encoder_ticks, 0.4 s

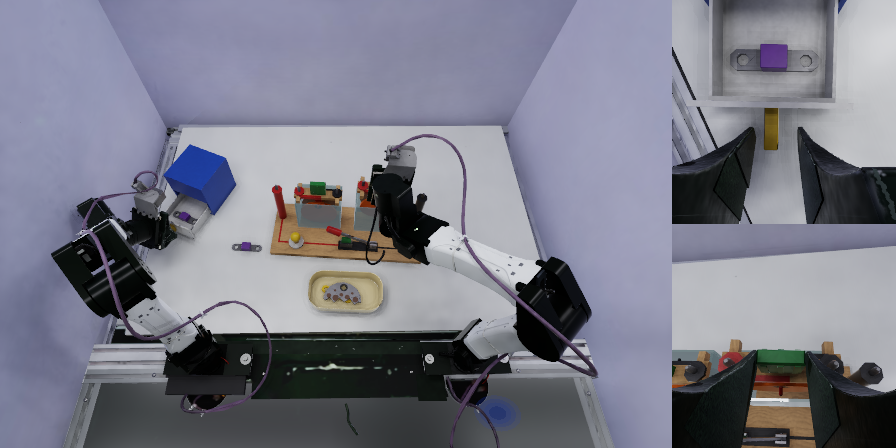R joints 41 81 53 9 44 16, 373 -116 229, 97 -5 -23, -6 -100 -5, 40. L joints 41 100 54 -18 43 53, 332 467 47, 70 -31 -65, -39 -92 2, 36. Camera -167 9 942, 50 -1 -86, 0 -100 0
2519,2964,2650,2150,2544,2232,40,2520,3190,2665,1846,2542,2647,36

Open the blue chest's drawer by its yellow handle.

2520,3027,2655,2148,2545,2234,26,2515,3161,2710,1768,2539,2660,36
